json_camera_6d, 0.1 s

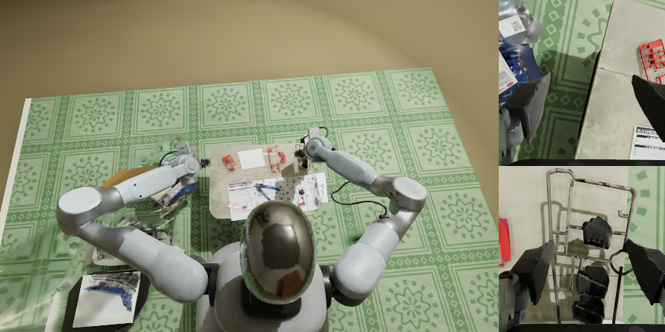R 268 -54 1414, -1 5 100, 100 -4 1, 61. L -228 -6 1309, 0 -4 100, 96 -28 -1, 68. Camera 1340, -1 -37 -93
{"right": {"position": [0.268, -0.054, 1.414], "rotation": [-0.042, -0.998, 0.053, 0.999, -0.041, 0.010], "gripper": 0.061}, "left": {"position": [-0.228, -0.006, 1.309], "rotation": [-0.278, -0.960, -0.036, 0.961, -0.278, -0.009], "gripper": 0.068}}

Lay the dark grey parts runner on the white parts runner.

{"right": {"position": [0.267, -0.055, 1.414], "rotation": [-0.043, -0.998, 0.051, 0.999, -0.042, 0.010], "gripper": 0.051}, "left": {"position": [-0.227, -0.006, 1.309], "rotation": [-0.277, -0.960, -0.036, 0.961, -0.277, -0.009], "gripper": 0.068}}
